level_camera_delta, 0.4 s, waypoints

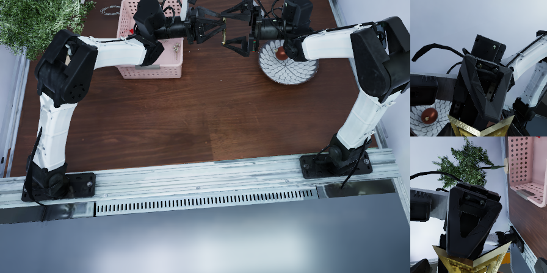R 49 629 582, -100 4 3, 3 99 -12, 94. L 35 605 585, 99 -14 -2, -7 -42 -90, 49. Camera 843, -1 92 39, 100 1 0

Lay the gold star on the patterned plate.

R496494508503501501501 L500500500500499500486
